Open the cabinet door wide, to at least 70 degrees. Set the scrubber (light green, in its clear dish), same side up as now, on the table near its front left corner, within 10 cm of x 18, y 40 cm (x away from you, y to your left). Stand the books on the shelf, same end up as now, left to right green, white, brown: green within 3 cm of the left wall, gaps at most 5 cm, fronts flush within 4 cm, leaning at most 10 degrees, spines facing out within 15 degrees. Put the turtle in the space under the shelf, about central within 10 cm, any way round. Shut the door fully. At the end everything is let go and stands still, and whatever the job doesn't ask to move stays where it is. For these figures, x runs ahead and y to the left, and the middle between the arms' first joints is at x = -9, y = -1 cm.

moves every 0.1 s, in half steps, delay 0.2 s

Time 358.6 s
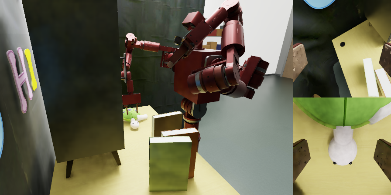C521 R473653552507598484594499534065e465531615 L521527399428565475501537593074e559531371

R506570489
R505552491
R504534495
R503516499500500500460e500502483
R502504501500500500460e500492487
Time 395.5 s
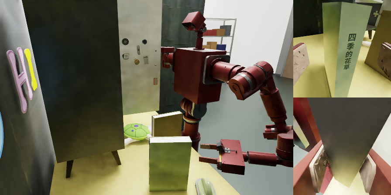C521 R516540553565546439432500427027e476543658 L556623399404510525525494597070e671611432

L499576532495466502500
L496546522497478501500
L498520510498490499500e497490525
L499504502e511492498
hold
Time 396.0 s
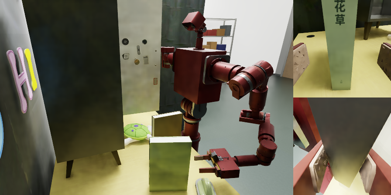C521 R516540553565546439432500427027e476543658 L556641405400509498498500600070e663613465

hold
hold
L486504497
L472506496
L456510497
L442510496e493520461
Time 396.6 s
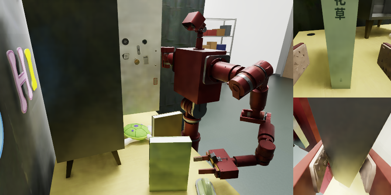C521 R516540553565546439432500427027e476543658 L554641405400509498498500600070e663613463

L446508497e496518458
L456508499
L467506498
L477504500
L487502500499502502460e505502481
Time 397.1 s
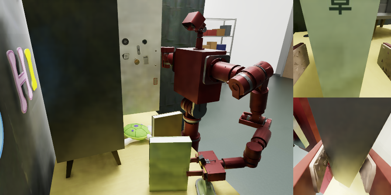C521 R516540553565546439432500427027e476543658 L541644404400509498498500600070e660617457

L496500499499502502460e511498483
L501500498500500500460
L500500500500500500460
L500500500500500500460
L500500500500500500460
